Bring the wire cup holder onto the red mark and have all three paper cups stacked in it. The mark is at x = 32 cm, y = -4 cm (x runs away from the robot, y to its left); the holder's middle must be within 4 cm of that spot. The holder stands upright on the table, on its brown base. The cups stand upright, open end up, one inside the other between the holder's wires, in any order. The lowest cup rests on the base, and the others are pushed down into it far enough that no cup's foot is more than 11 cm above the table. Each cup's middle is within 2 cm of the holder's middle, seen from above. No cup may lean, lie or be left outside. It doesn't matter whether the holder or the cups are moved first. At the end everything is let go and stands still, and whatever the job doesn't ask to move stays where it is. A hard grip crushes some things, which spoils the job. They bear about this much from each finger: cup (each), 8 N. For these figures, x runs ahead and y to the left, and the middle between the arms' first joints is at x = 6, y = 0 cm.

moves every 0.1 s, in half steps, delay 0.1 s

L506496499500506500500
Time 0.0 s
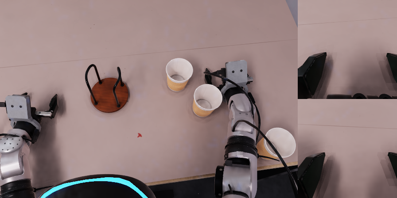C567 R553668348490536593599495513082e545637263 L425667325506534594600498494082e438646240

L511492495498512502500
L526482489498530502494
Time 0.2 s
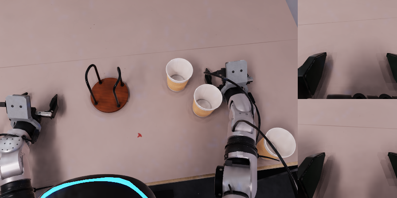C567 R553668348490536593599495513082e545637263 L425667325508534594600498492082e437646240

L537474483496542501494
L552468477494556501490
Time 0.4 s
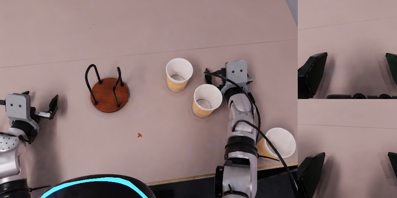C567 R553668348490536593599495513082e545637263 L427665325513535593599499486080e436645240

L560462474492566501493
L564458473492570501490
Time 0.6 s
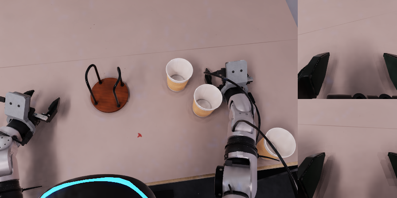C567 R553668348490536593599495513082e545637263 L430663323527536589596500471073e433643240

L562458472492570499493
L563462468492570501490
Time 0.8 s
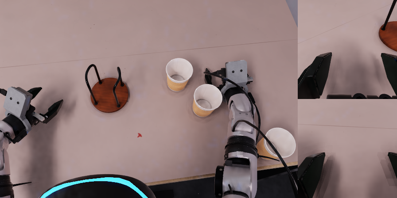C567 R553668348490536593599495513082e545637263 L436658321546539580587501450067e429640241

L559462468494570501493
L551466471494562503492
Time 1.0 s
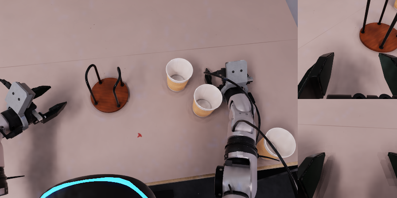C567 R553668348490536593599495513082e545637263 L443653318566540564570500428059e427635246

L542472474494554503495
L525482479494538503500
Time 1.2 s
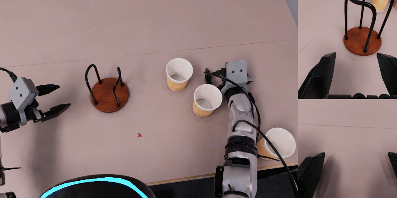C567 R553668348490536593599495513082e545637263 L447650317575541552558500418055e426632249

L514490486496524501500
L503496492498510500500
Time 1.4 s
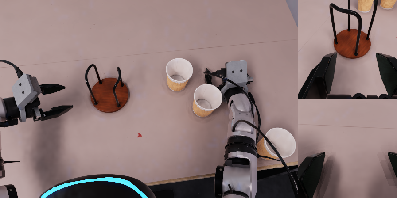C567 R553668348490536593599495513082e545637263 L451648314581543539544499410053e427630252

L498496498
L496496501
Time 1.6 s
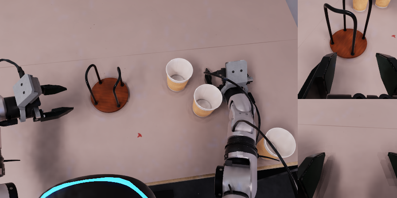C567 R553668348490536593599495513082e545637263 L452648313583544536541498409053e427629253

L495496503
L495496503
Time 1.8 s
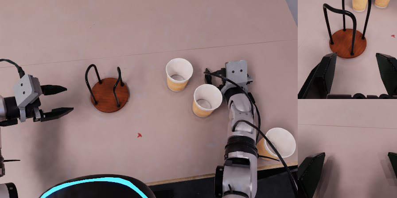C567 R553668348490536593599495513082e545637263 L452648313583544536540498409053e427629253

L495496503
L497494504
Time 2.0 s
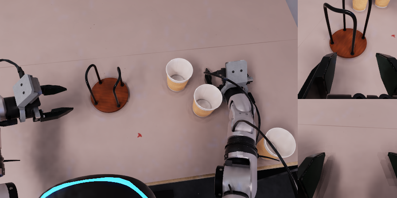C567 R553668348490536593599495513082e545637263 L451648313583544536541498409053e427629253

L498496502
L498496502
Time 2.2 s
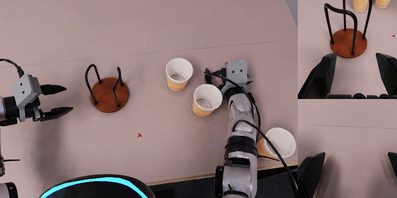C567 R553668348490536593599495513082e545637263 L451648314583543536541498409053e427629253

hold
hold
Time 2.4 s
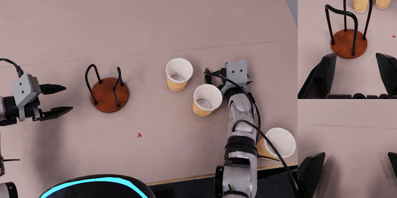C567 R553668348490536593599495513082e545637263 L451647314583543536541498409053e427629253

hold
L511502506500500500491
L523506509500500500491
L548514521500500502483
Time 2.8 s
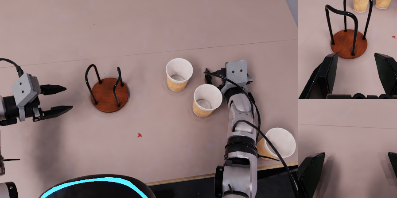C567 R553668348490536593599495513082e545637263 L452647314583543536541498409047e427629253

L567522528500500502487
L569528530500500502489
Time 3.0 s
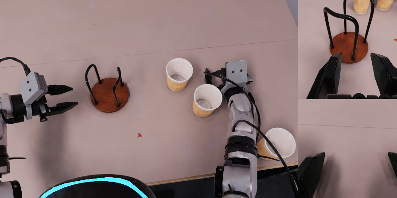C567 R553668348490536593599495513082e545637263 L454648315583543537541498409039e428630254

L563532527500500502494
L548528521499500504494
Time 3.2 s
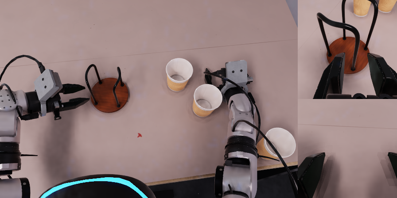C567 R553668348490536593599495513082e545637263 L462651319583542537541497409029e432631256

L536524517
L521514509502500502474
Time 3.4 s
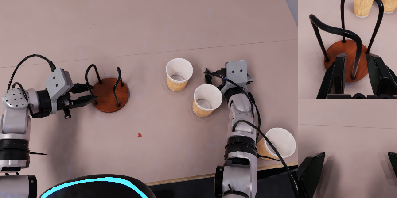C567 R553668348490536593599495513082e545637263 L466653320583543537542497409026e434632258

L512508504502502502475
L506504501502502502489
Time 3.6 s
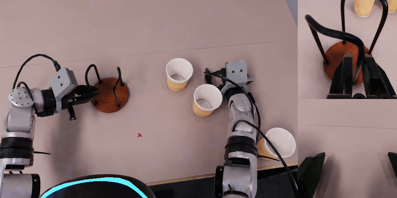C567 R553668348490536593599495513082e545637263 L468654321582543537542498409009e435632259

L506506497498502502495
L506506497498502502495
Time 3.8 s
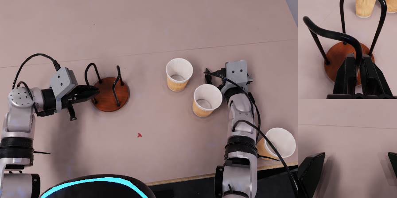C567 R553668348490536593599495513082e545637263 L468654322582543538542499409006e435632259

L506506497498502502495
L506506497
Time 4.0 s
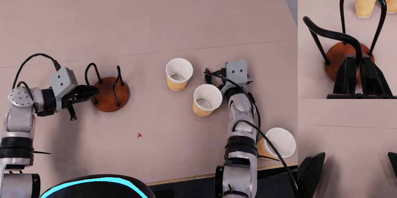C567 R553668348490536593599495513082e545637263 L468654322582543538542499409006e436632259

L505504497
L502504498
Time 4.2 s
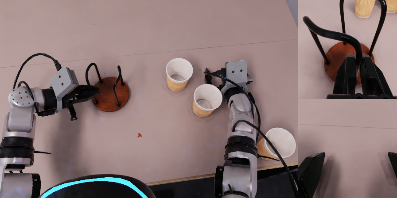C567 R553668348490536593599495513082e545637263 L468654322582543537542499409006e436632259

L502504498
L500504498
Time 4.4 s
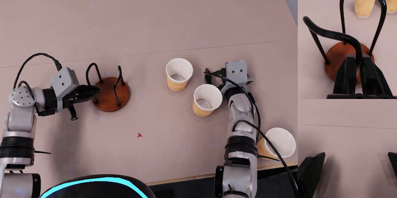C567 R553668348490536593599495513082e545637263 L468654322582543537541499409006e436632259

hold
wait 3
L500488500
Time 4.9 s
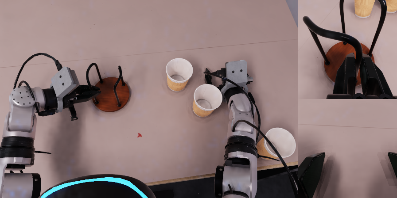C567 R553668348490536593599495513082e545637263 L468654322582543537541499409006e436632259

L500472500
L522464471500498500495
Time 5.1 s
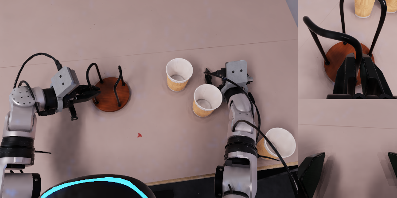C567 R553668348490536593599495513082e545637263 L468654322582543537541499409006e436632259

L540458445504494501495
L569460411506492497495
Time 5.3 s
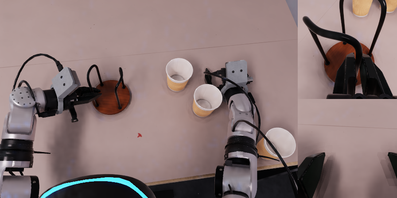C567 R553668348490536593599495513082e545637263 L470653318581546536543496410006e434634256

L584462393508490497495
L586464389512490498495
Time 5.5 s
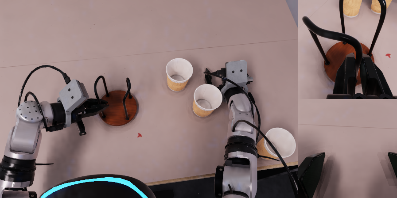C567 R553668348490536593599495513082e545637263 L476653309580547537545494411006e433639249

L583464395514490498495
L556486429512492500495
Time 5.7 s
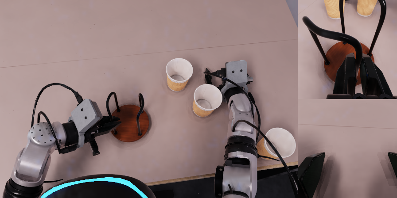C567 R553668348490536593599495513082e545637263 L484651299579546540548494412006e435643243

L532510456510496501495
L512522486508496501495
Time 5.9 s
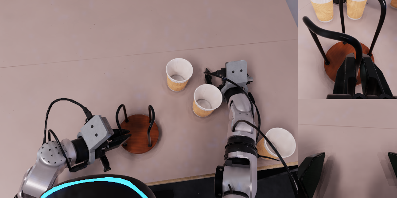C567 R553668348490536593599495513082e545637263 L489650293579545542549495413006e437646239

L506518499510498499495
L504510503508500499495
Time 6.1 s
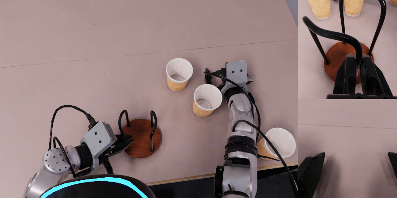C567 R553668348490536593599495513082e545637263 L490653290579544543550496413006e437647235

L499506504
L498506502502498502529
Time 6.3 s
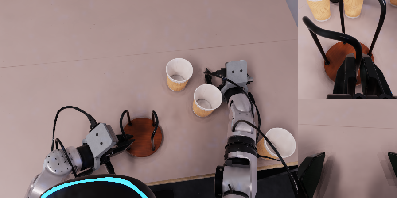C567 R553668348490536593599495513082e545637263 L491654291579543544549498413006e438647234

L496504501500498502529
L496500501502498500520
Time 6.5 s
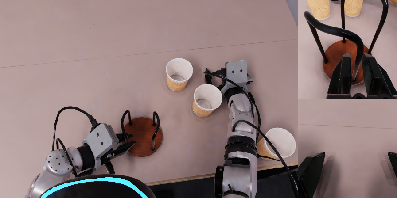C567 R553668348490536593599495513082e545637263 L491655290579544543549497413022e438648234

L498496502
L498494502
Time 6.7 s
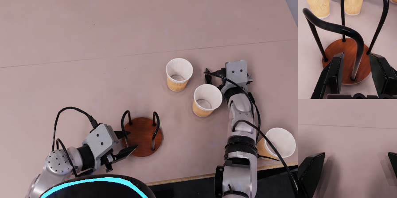C567 R553668348490536593599495513082e545637263 L491655290579544543549497413034e438647234

L497496504
L500496502
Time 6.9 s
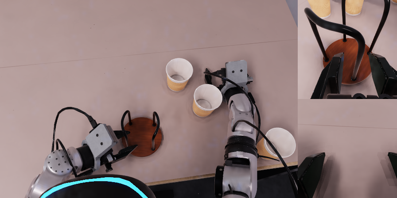C567 R553668348490536593599495513082e545637263 L490655290578544544550497413034e437648234

hold
hold
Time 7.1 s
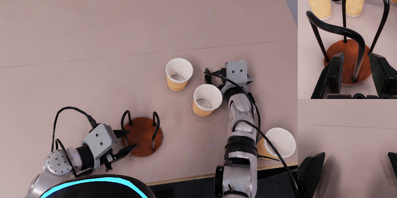C567 R553668348490536593599495513082e545637263 L490654291579543544550498413034e437647234

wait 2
R502488502498500502500 L491494495
R504476503 L481490489
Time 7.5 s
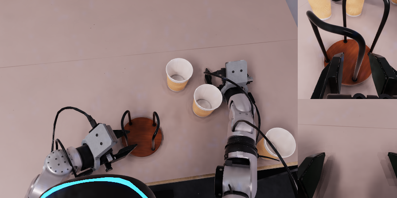C567 R553668348490536593599495513082e545637263 L490654291578543545550498414034e437647234

R509442505492500503500 L459474474
R515414508490500503500 L443462462
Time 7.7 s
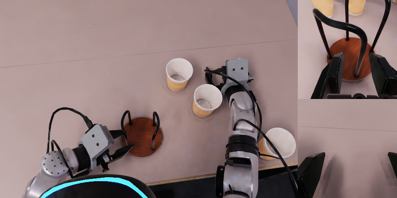C567 R553666348490537592599494513082e545637263 L488654290578544546551499414034e436647233

R505402493477486503500 L413448474500502498521
R485402476467470501500 L394440493500502498521
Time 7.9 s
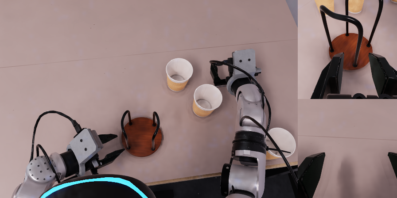C567 R555657349489541591599495514082e549634264 L481651287578544545551498414038e432645229

R468438451460456498500 L393444513502500498532
R452474437458448498500 L402454525501498496522
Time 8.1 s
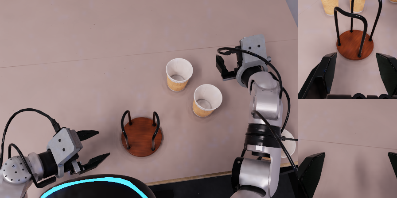C567 R555647347481549585597495524082e553629265 L472646286578545544550499413058e428641228

R447492428458444494500 L430466523501498494518
R449486430463444491500 L449476517501498496508
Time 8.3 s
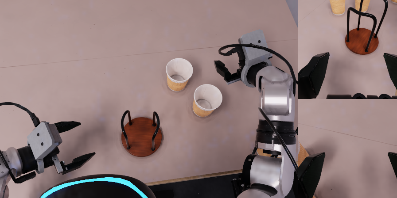C567 R551645341469559574592497540082e557623265 L464642288578544545550499414076e425638228

R451486431466442485500 L475488509
R453488429466442481500 L487492504
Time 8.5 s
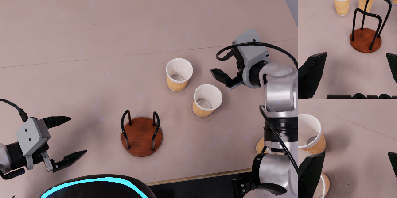C567 R547644337462566565585498552082e559620265 L461641289578544545550498414081e424637229

R457488429469442475500 L496496501
R461486430473444474500 L496496501
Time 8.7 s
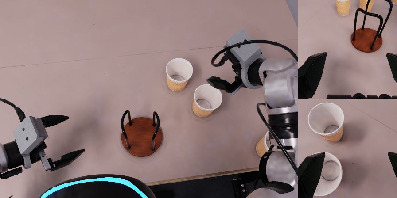C567 R542642329454576546571500571082e561614266 L460641289578544545551498414081e423637229

R468488439480450473500 L496496501
R471488445483456475500 L496496501
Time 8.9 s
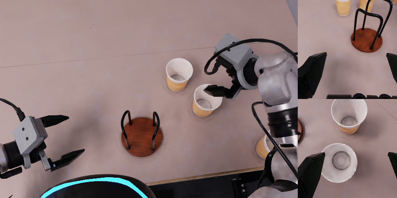C567 R538640323453583531557501582082e561610266 L460640289578543545551498414081e423637229

R481490463490470482500 L496498501
R491492477493480489500
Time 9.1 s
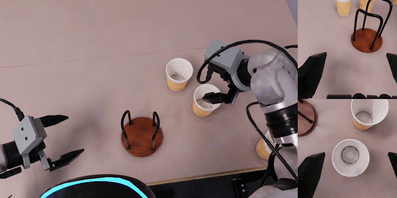C567 R535640318456587521545501589082e561607267 L460640290578543545551498414081e423637229

R499494492499492496500e502480498
R504492501e503484496
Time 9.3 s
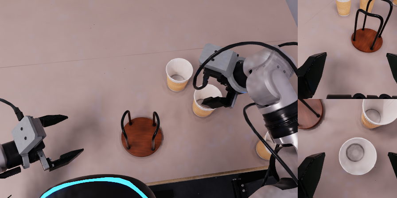C567 R534640316458589516539502592082e562606267 L460640290578543545551498414081e423637229

R502494502
R499494504
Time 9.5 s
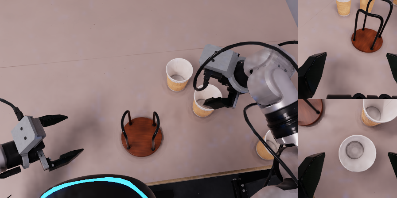C567 R535640316459590516539501592082e562604266 L459640290578543545551498414081e423636229

R501492506
R501492506
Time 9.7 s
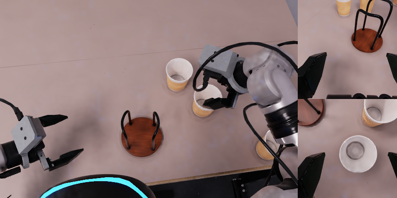C567 R535640315459590515538501592082e562604266 L459640290578543545551498414081e423636229

R503492506
R501494504
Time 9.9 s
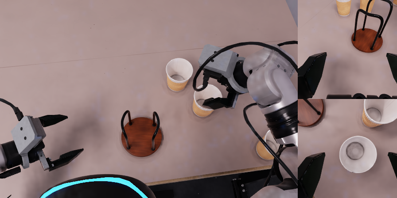C567 R534639316459590516538501592082e562604266 L459640290578543545551498414081e423636229

R502496502
hold
